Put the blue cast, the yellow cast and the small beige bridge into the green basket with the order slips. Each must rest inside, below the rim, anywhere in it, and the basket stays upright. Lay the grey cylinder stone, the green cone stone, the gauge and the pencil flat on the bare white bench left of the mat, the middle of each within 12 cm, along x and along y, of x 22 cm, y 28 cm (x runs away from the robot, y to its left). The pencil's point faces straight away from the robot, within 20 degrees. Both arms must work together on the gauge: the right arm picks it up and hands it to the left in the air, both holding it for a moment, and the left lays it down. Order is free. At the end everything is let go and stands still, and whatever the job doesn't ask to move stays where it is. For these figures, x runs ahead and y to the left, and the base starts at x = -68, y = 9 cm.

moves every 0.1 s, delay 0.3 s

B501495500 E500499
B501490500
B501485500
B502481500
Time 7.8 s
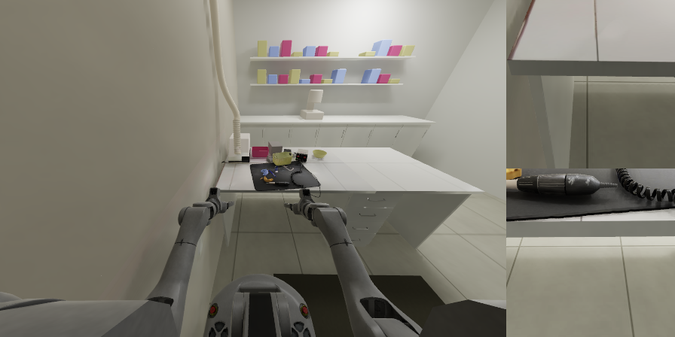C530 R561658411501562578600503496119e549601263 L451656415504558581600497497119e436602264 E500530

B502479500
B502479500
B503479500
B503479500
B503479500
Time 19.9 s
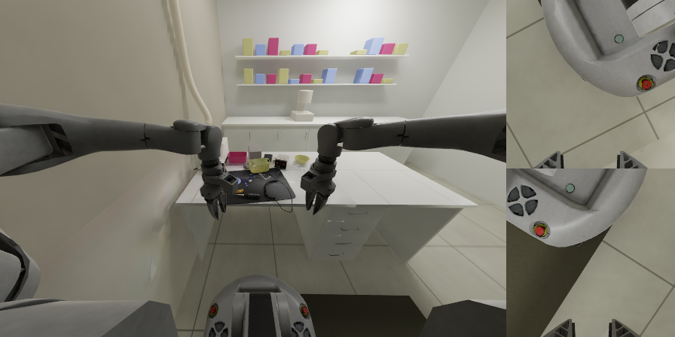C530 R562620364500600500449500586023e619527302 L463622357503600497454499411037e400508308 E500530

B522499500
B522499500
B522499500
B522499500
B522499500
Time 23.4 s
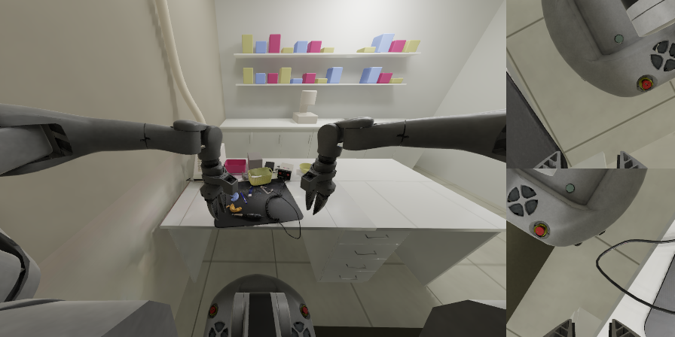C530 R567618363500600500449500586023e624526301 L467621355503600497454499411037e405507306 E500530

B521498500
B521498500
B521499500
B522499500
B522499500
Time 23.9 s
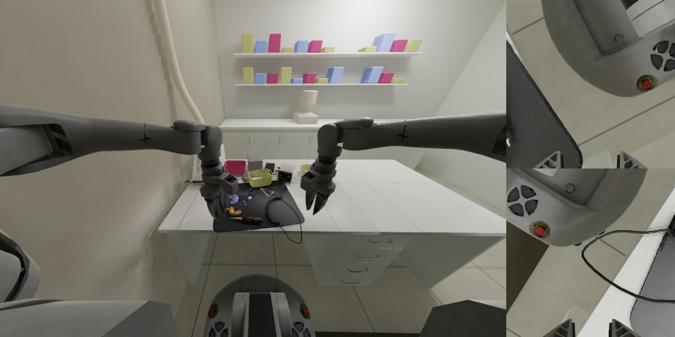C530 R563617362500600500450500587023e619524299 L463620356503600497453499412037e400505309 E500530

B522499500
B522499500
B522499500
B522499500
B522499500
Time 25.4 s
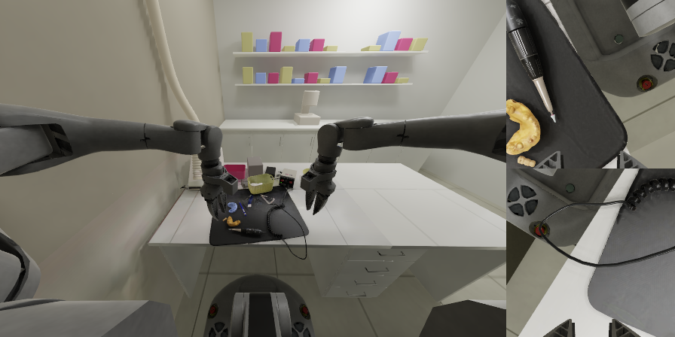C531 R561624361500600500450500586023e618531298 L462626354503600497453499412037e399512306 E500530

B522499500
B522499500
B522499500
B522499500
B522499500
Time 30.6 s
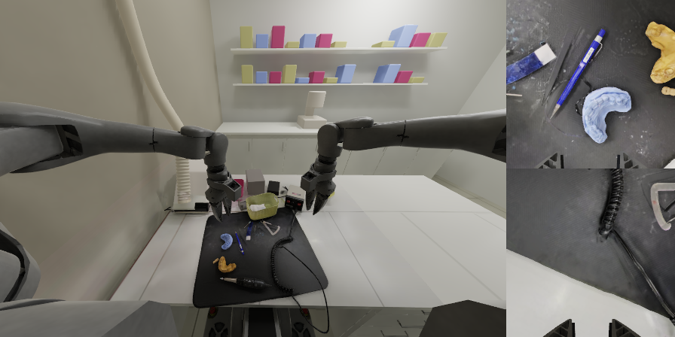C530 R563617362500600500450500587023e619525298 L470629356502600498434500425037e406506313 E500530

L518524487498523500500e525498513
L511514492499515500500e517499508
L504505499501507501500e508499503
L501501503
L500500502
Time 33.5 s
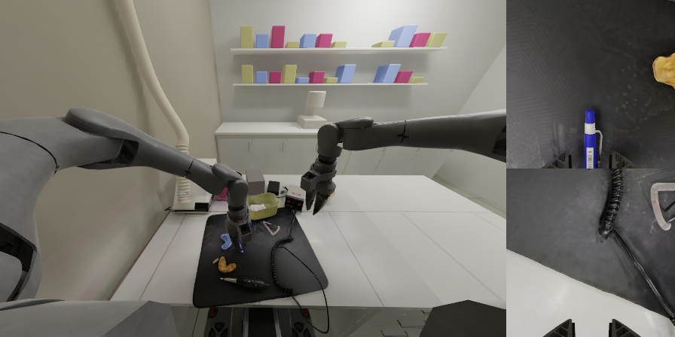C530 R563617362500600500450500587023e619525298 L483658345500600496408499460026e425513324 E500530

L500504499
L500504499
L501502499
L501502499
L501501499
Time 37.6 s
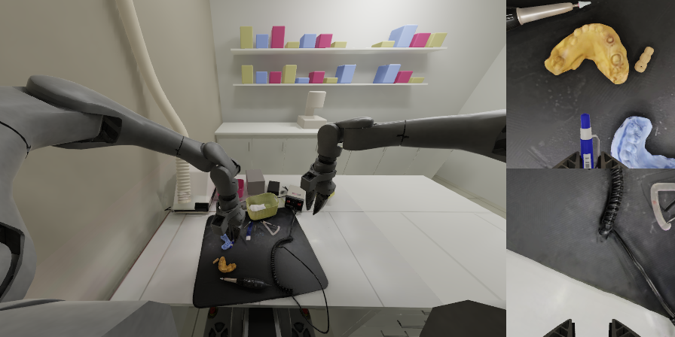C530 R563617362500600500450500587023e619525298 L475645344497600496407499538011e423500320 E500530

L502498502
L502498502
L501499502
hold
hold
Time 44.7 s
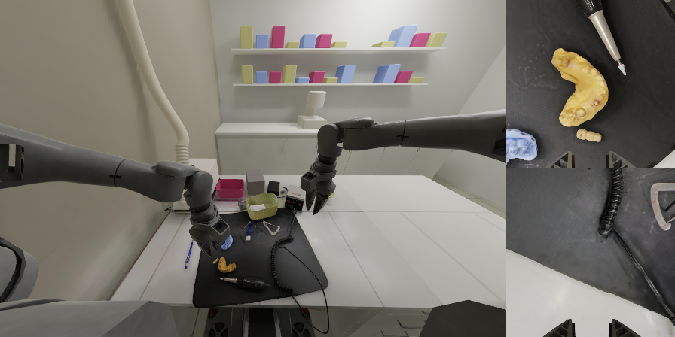C530 R563617362500600500450500587023e619525298 L463642327503600497440499420021e394510303 E500530

L500499505
L500498505
L500498505
L500499504
L500499503
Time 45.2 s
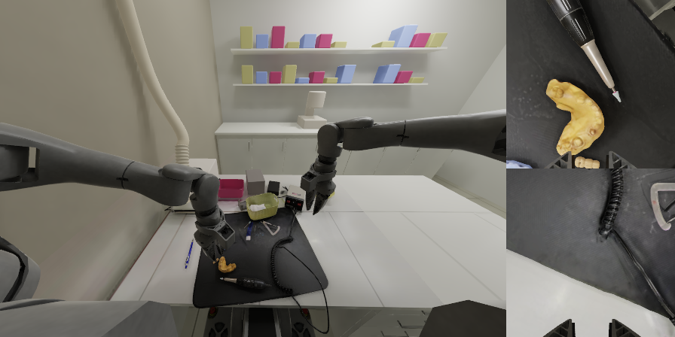C530 R563617362500600500450500587023e619525298 L464642325502600496439498421021e396511306 E500530

hold
hold
hold
L505507498500500499520
L511513495500500499520
L511523493500500500523
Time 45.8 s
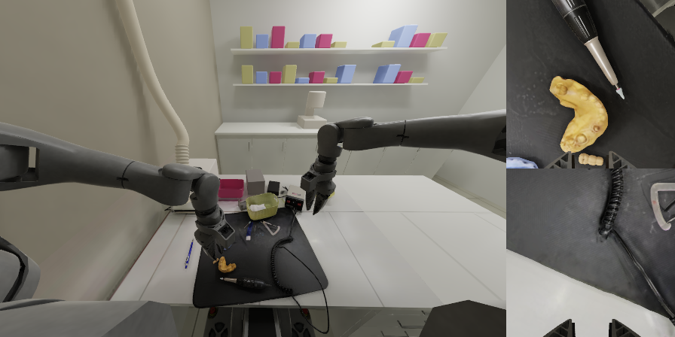C530 R563617362500600500450500587023e619525298 L464642326502600497439499421021e397512307 E500530

L510529493499500500514
L505532494499500500507e513515513
L501532496e511514510
L498523496
L499515494
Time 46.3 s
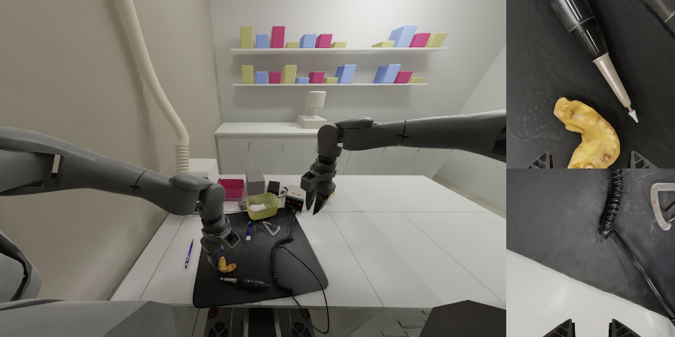C530 R563617362500600500450500587023e619525298 L469653325504600498438501421052e401517311 E500530

L500509495
L500506496
L499504496499501500477
L500503496499501500477
L500502498500500500491
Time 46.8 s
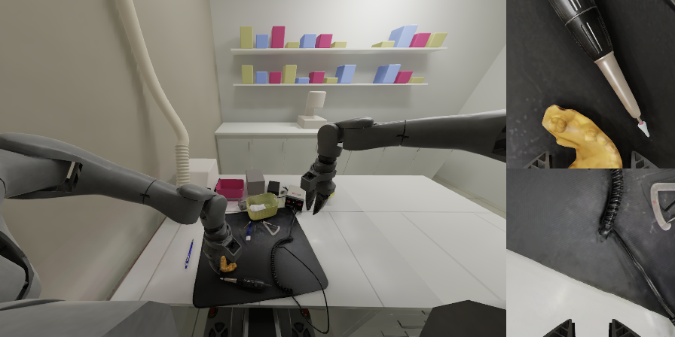C530 R563617362500600500450500587023e619525298 L468659325503600497439500421052e403521313 E500530

L500501498500500500492
L500501498500500500492
L500502498
L500495498
L500489498500500500463
L499475499
L499463500
L504468509500501500490
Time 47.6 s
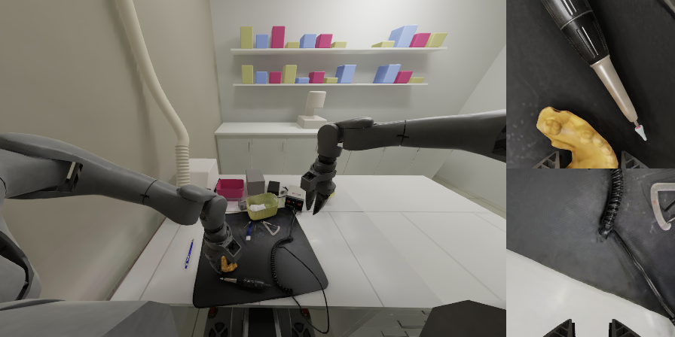C530 R563617362500600500450500587023e619525298 L469658324503600497438500422038e403519313 E500530

L508477517501503500490
L513478524502506501490
L517475528503507501490
L519473531503508501490e523472510
L518473530502508502490e525470509
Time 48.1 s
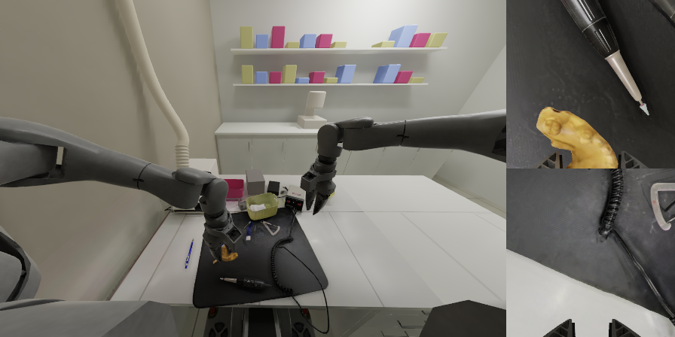C530 R563617362500600500450500587023e619525298 L470645329503600499436501424038e403512312 E500530

L511482521502505501490
L505493506
L501499497
L500500497
L500500497
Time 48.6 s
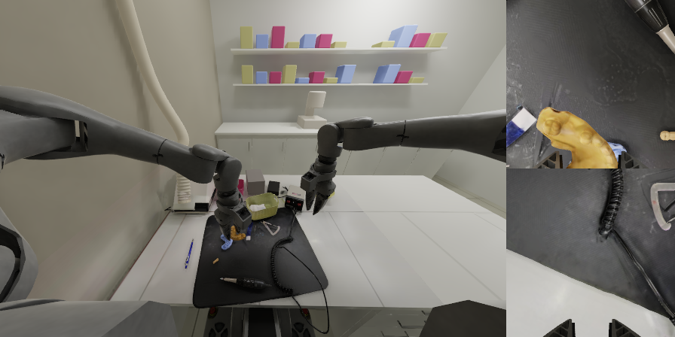C530 R563617362500600500450500587023e619525298 L477635342501600504428503431038e411502315 E500530

hold
hold
hold
hold
L501500503500501500490e503500502
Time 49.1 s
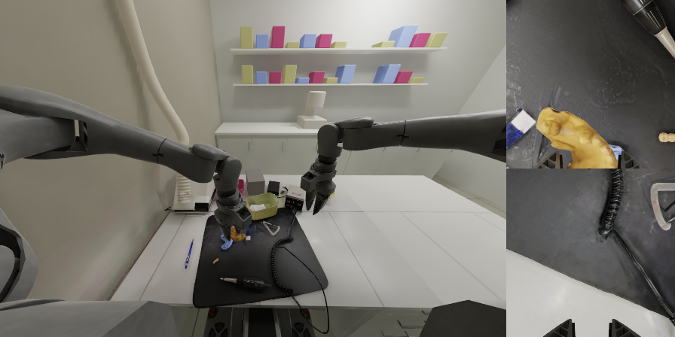C530 R563617362500600500450500587023e619525298 L477634342501600503428503431038e411502316 E500530

L506500514501503501490e508501505
L512501527503505501490e515503510
L519501541504508501490e521506513
L523501549505510502490e526508515
L527501553506512503490e531510517
L529500553506513503490e535512516
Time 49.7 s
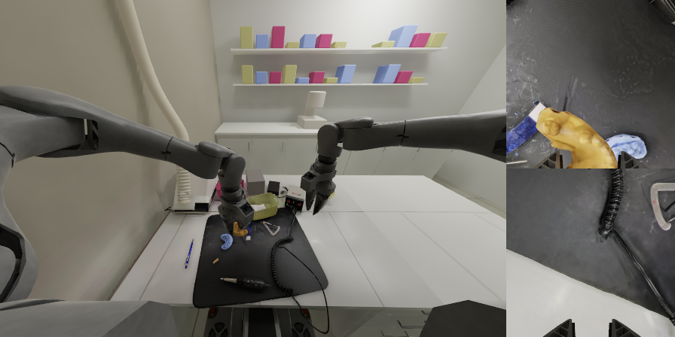C530 R563617362500600500450500587023e619525298 L481634352500600505424504435038e417503318 E500530

L531499552505514504490e537513515
L530499548505513504475e538515513
L528500541504512504500e537515510
L524500534503511505500e536515508
L500500500500500500500
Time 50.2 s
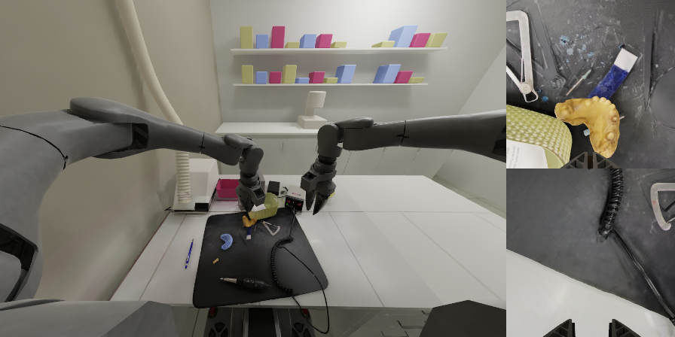C530 R563617362500600500450500587023e619525298 L495632379497599516412505453000e431507325 E500530

L500500500500500500500
L499499507
L505499506
hold
hold
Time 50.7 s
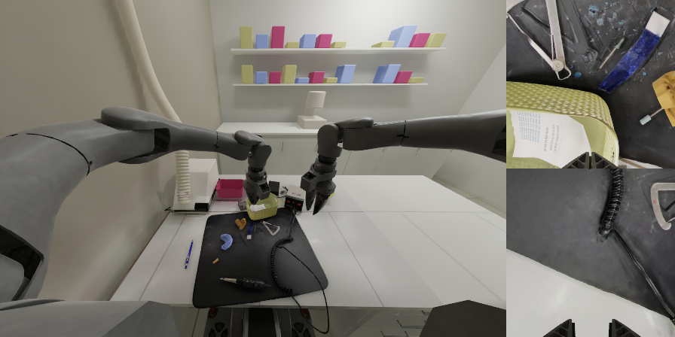C530 R563617362500600500450500587023e619525298 L499631386496598518409503459000e437511327 E500530

hold
L497501495499496500514
L493502489497491500508
L488503482495485500514e503490499
L486504477494481500509e505486498
L486502482497482501517
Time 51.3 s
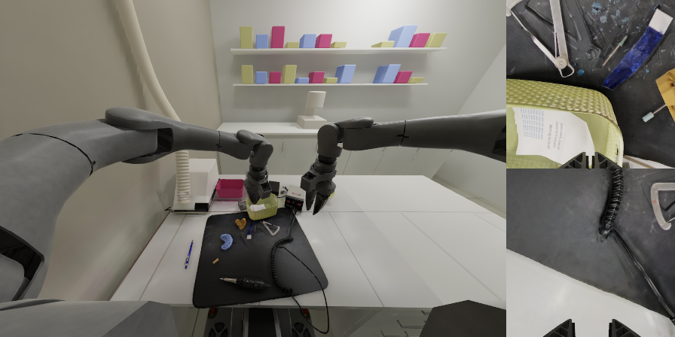C530 R563617362500600500450500587023e619525298 L498631385494599516411502455009e439510327 E500530

L488504484497484502512
L488507485497487502506e507492499
L491509487497491501512e510490499
L493505494499493501512
L495504495500494501507
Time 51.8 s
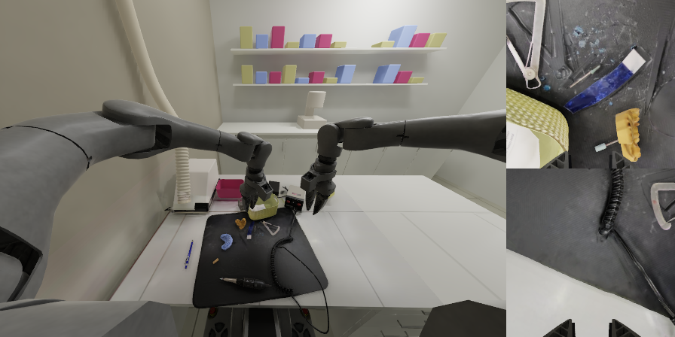C530 R563617362500600500450500587023e619525298 L492635374490599505427496432026e440508326 E500530

L495505494499494501500
L496506493498495501500e511490499
L495506494499496501500e513488498
L498500502501498500500
L497501499500497500500
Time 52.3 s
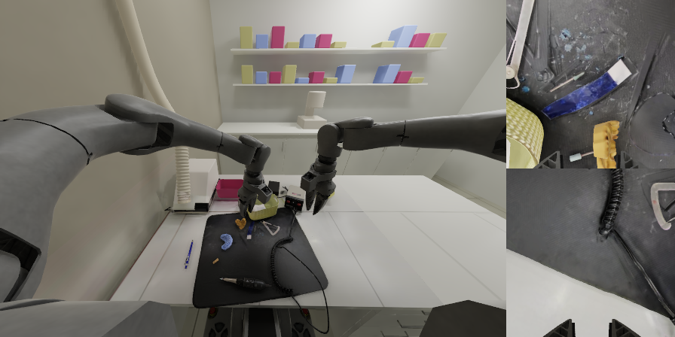C530 R563617362500600500450500587023e619525298 L489637371488599502434493425037e442506326 E500530

L496503496499496501500
L496504496499497501500e509493498
L497503497e508493498
L500498503
hold
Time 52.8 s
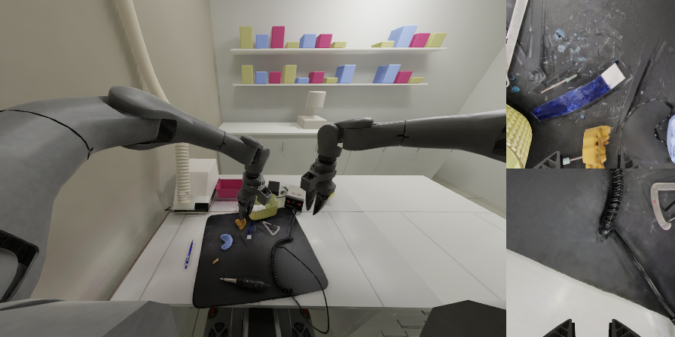C530 R563617362500600500450500587023e619525298 L488639369487599499438491422037e446503326 E500530

hold
hold
L500506501
L499512502
L497520500
L496524500500499500500
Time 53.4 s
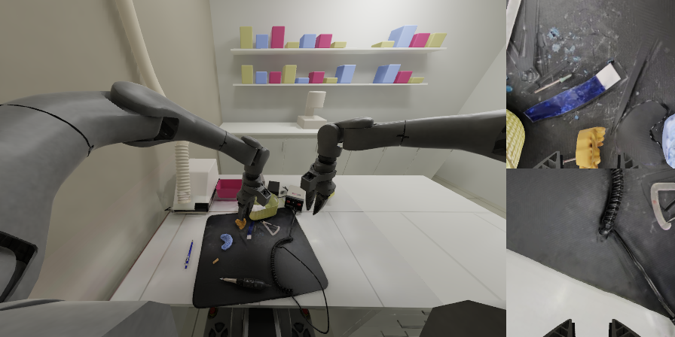C530 R563617362500600500450500587023e619525298 L488639370487599500438492422037e448503326 E500530

L495524500e507510502
L494524500e508510502
L498515499
L499510498
L499505498500500500472
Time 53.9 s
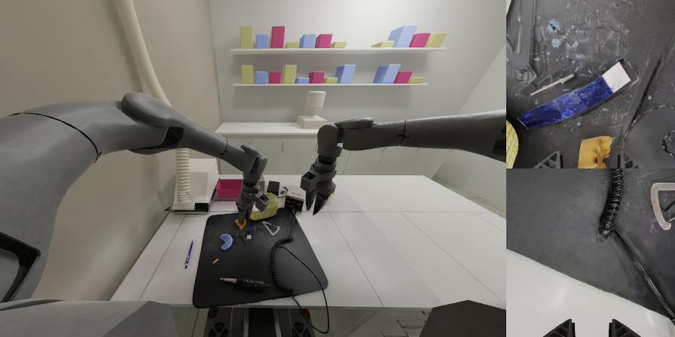C530 R563617362500600500450500587023e619525298 L486648371487599501439493421037e449507327 E500530

L499503498500500500472
L498502498500500500488
L498502499500500500489
L498502499500500500489
L499496499
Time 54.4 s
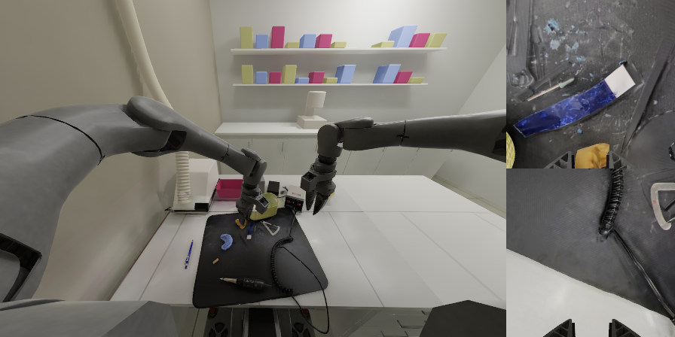C530 R563617362500600500450500587023e619525298 L487651370488599501439493421022e450509327 E500530

L500490499
L502475499
L504464499
L505461501e502471492
L504462500e504471491
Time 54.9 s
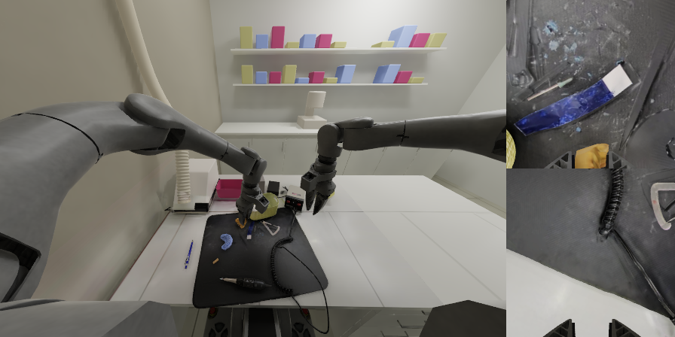C530 R563617362500600500450500587023e619525298 L487648370488599501438493422021e450506326 E500530

L505453500
L507445499
L506464500497523501490
L501487501493545502490
L497499501491555502490e506499500
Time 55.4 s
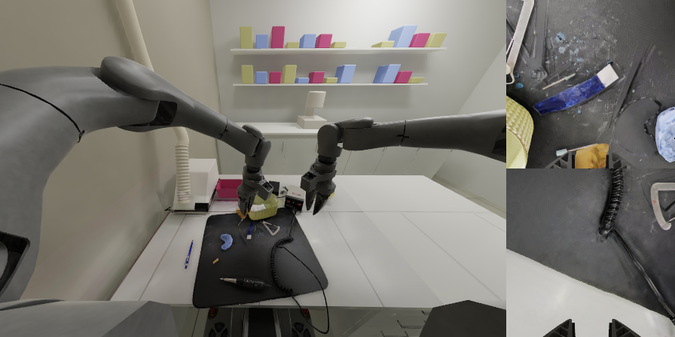C530 R563617362500600500450500587023e619525298 L490625369487599500439492421021e450493323 E500530

L496501500491558502490e512503501
L498499500491562502490
L497499499490565503490
L496502496489567504490e522521506
L494503494488570505490e519528508
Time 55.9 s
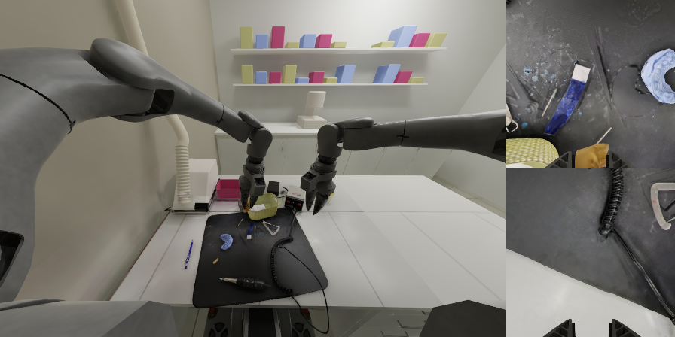C530 R563617362500600500450500587023e619525298 L490621371486599500402486490021e452491321 E500530

L491503492487571506490e527508499
L485505489486571507490e517496496
L482500489489554508490e511492495
L479495488490541509490e508493496
L478491490492529509490e506494497
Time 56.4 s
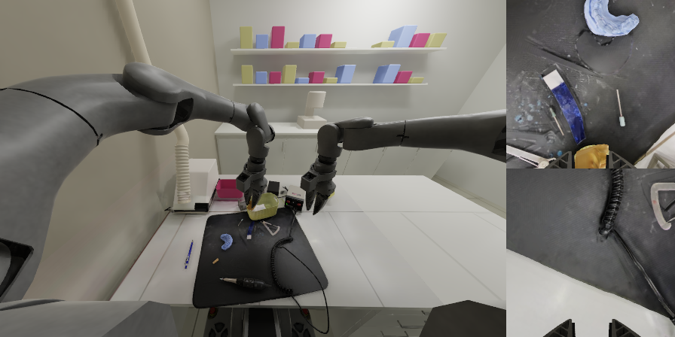C530 R563617362500600500450500587023e619525298 L494623374487599505427487567021e458495322 E500530

L482490493494519507490
L490493496497509504490
L498497499499503502490
hold
L499500502
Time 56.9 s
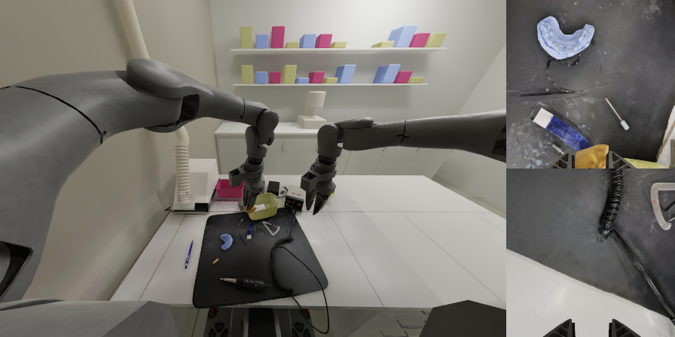C530 R563617362500600500450500587023e619525298 L490622372482598502455490589021e460494322 E500530

L497500503
L497500503
L498500501
hold
hold
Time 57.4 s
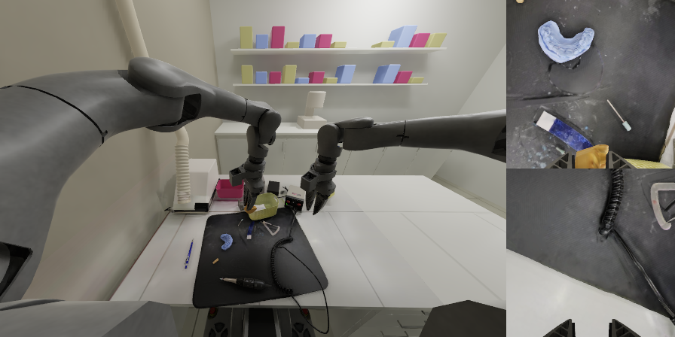C530 R563617362500600500450500587023e619525298 L490622371481598502456490589021e461494321 E500530

hold
L502501504501500498490e496501501
L511504514503502495490e492505504
L525508526505504490490e488511506
L535511533506506487490e485516508
L536509537507506486490e482519509
L534507536507506486490e481521508
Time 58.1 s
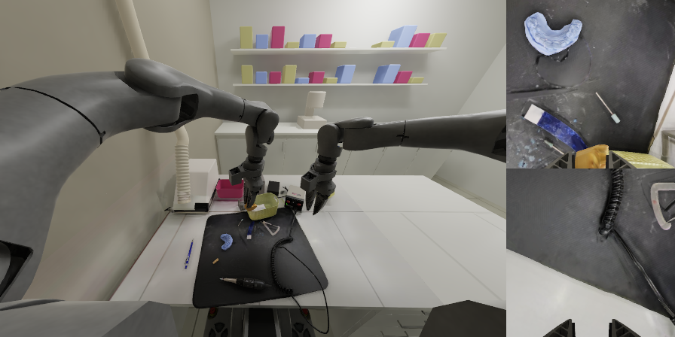C530 R563617362500600500450500587023e619525298 L493622378486599507458488590021e458495322 E500530

L529505533506506488490e482520507
L522503525504505491490e486517505
L514502514502503494490e490511503
L507502505501501496490e494505501
L504502501
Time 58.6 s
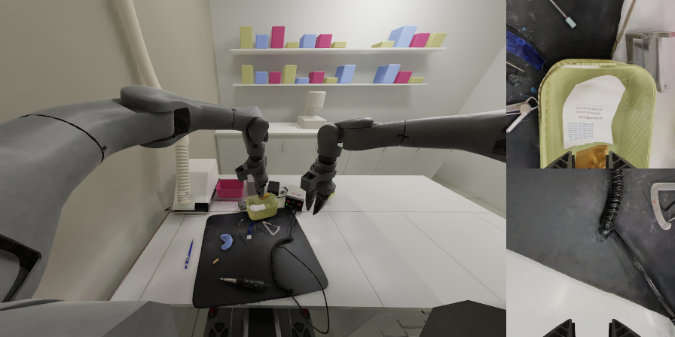C530 R563617362500600500450500587023e619525298 L507624396506598519465484592021e451502325 E500530

L504502498
L505501497
L505501497
L505501497
L503500498
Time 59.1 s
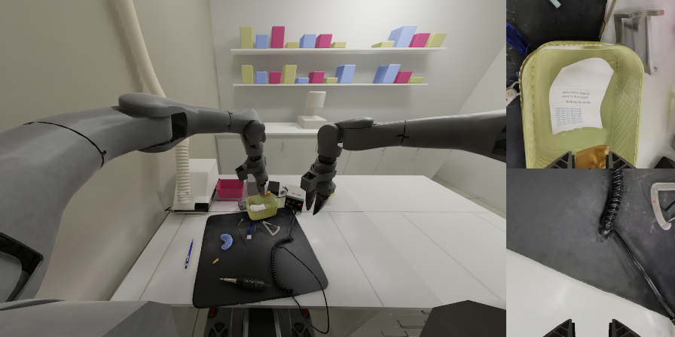C530 R563617362500600500450500587023e619525298 L509624399510597522466483592021e448504326 E500530

L502500498
hold
hold
hold
L503512503
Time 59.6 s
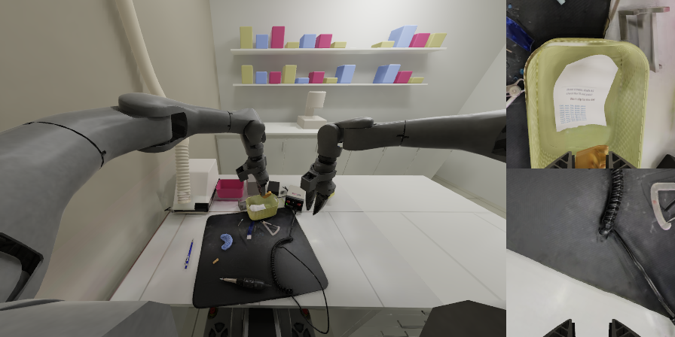C530 R563617362500600500450500587023e619525298 L510624398511597521466484593021e449505326 E500530

L504524506
L504534508
L505537508
L505534507
L505534507e524521499
L505536508500501501490e528523498
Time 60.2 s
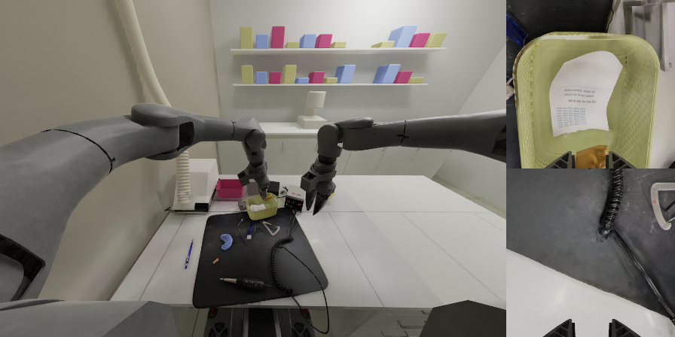C530 R563617362500600500450500587023e619525298 L511633401511597521466484593021e452510327 E500530

L508532506
L505518504500501501514
L501507501500501501511
L499501502501501501508
L497501502
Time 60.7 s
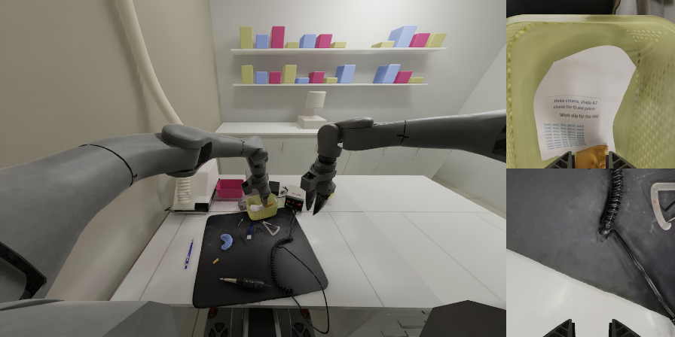C530 R563617362500600500450500587023e619525298 L514650404511597520466485593023e463520326 E500530

L497501502
L497501502
L497495500
L496489498
L495479497
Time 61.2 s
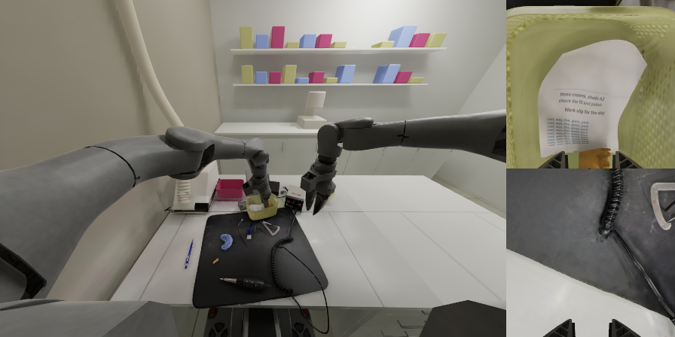C530 R563617362500600500450500587023e619525298 L515650404511597520467484593030e463520326 E500530

L496473495
L495463493
L493455491
L489465493498496500500
L487480495497493500500
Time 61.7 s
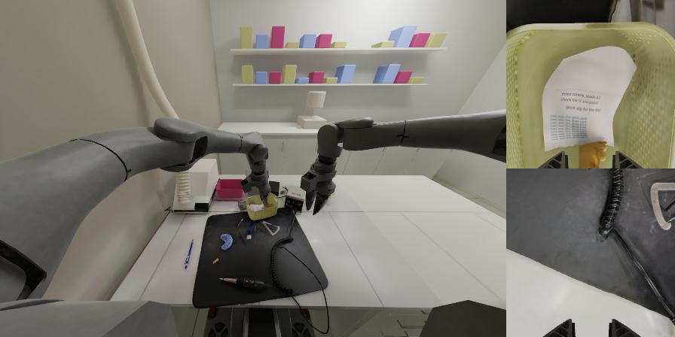C530 R563617362500600500450500587023e619525298 L513640402511597521468484593030e458515327 E500530

L484485491495490500500
L480483490494488501500
L478481490494488501500
L479481489495488501500
L486488494497492500500e500487497
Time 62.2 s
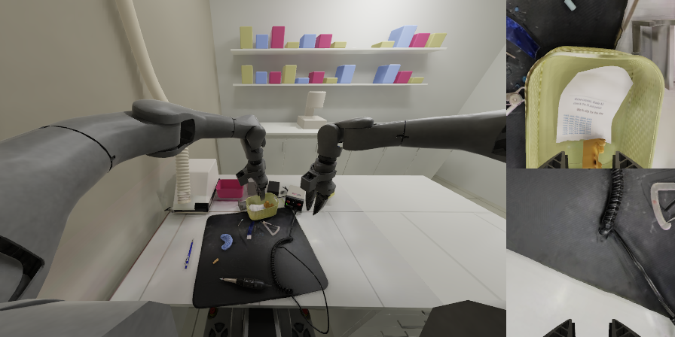C530 R563617362500600500450500587023e619525298 L506629397508598516457489589030e452506326 E500530

L494495498498497500500e504490497
L501494505
L503496502
L502497501
L502497501
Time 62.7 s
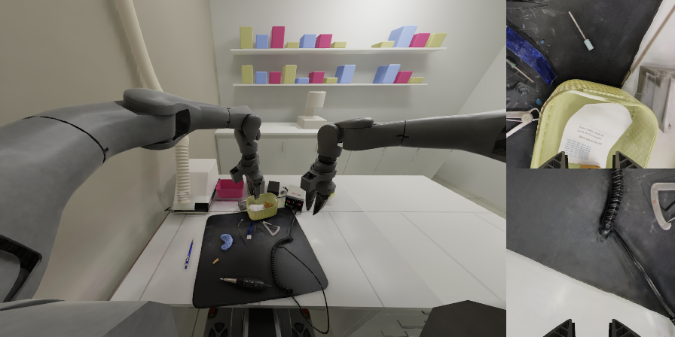C530 R563617362500600500450500587023e619525298 L500625394505599511447494585030e451503326 E500530

L501498501
hold
hold
L499501499e499500500
L497504497499497501500e500500500
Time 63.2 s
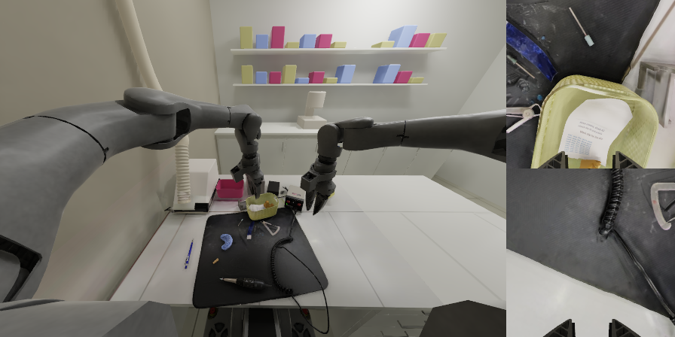C530 R563617362500600500450500587023e619525298 L500625394506599511447494585030e452503325 E500530

L494508492497495500500e502501500
L491513487496493500500e502501500
L488514488496490501500e503501500
L486513489496488501500e505501500
L484513488495487501500e506501500
L484510490495487501500e506501500
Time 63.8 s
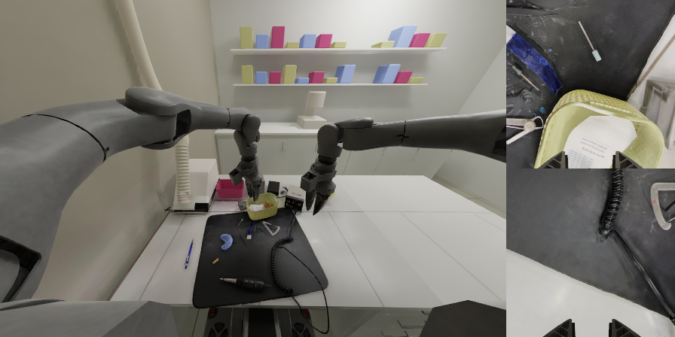C530 R563617362500600500450500587023e619525298 L496628391504600508439496579030e453503325 E500530

L485508492496486501500e506501500
L484507492497486502500e505501500
L485504496498486502500e504501500
L487502498498487501500e504501500
L488501499498488501500e504501500
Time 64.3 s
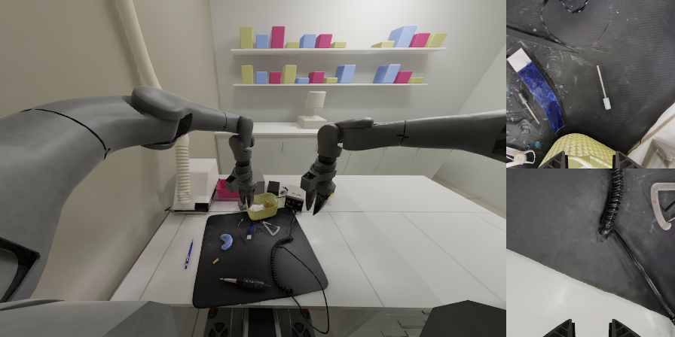C530 R563617362500600500450500587023e619525298 L488634385500600501423499564030e456504325 E500530

L491499500499490501500e503501500
L494499499499493500500e502500500
L497499500499496500500e501500500
Le501501500
L502502496
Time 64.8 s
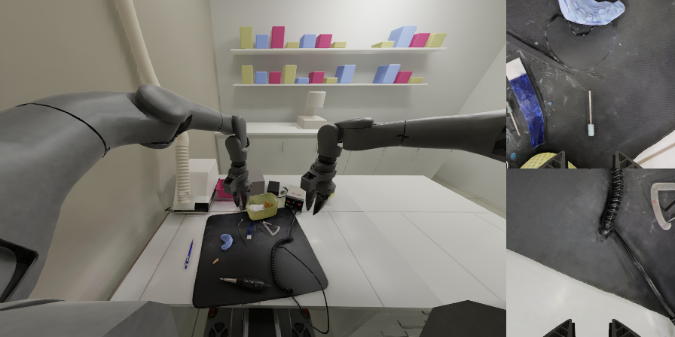C530 R563617362500600500450500587023e619525298 L481634383497600497412499547030e457504325 E500530

L502503495
L502502495
L501502496
L500502498
hold
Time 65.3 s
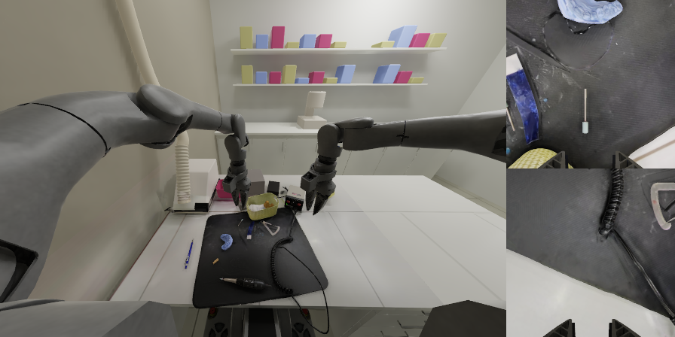C530 R563617362500600500450500587023e619525298 L481634384497600497411499545030e458504325 E500530

hold
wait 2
L500508500
L501516500
L501527502501500500494
L499533504502500500494
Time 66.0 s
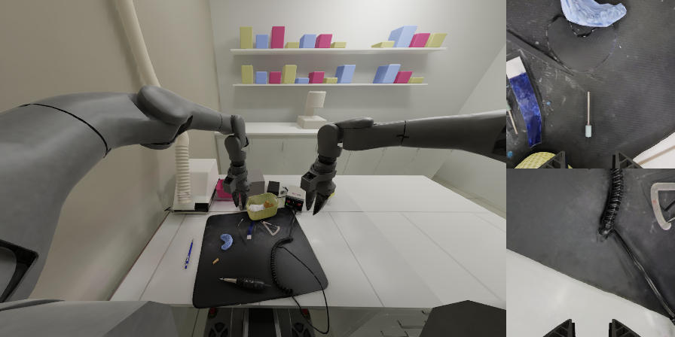C530 R563617362500600500450500587023e619525298 L481635383497600496411499545030e458506325 E500530

L499536503501500500493
L499536501e514523500
L499534502e516522499
L504529503
L501522503
